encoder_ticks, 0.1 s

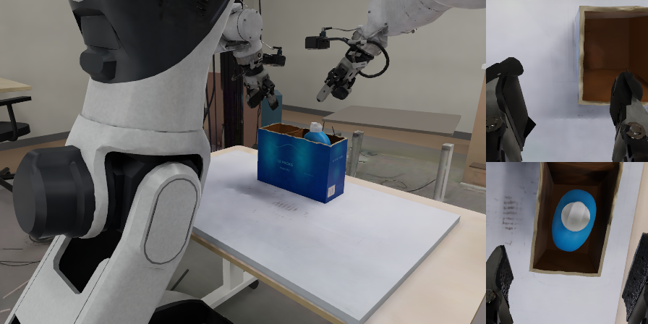R joints -7 -43 3 -91 -21 -51 45, 417 -93 273, -7 57 -82, 99 13 0, 84. L joints 49 -60 -35 -112 64 57 -88, 414 116 228, 44 0 -90, -1 -100 0, 59. Camera -399 -588 416, 67 66 -33, 70 -71 0
1966,1555,2082,1009,1812,1471,2562,84,2600,1364,1648,773,2777,2699,1052,59

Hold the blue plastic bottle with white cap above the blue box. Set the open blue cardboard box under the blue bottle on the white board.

done
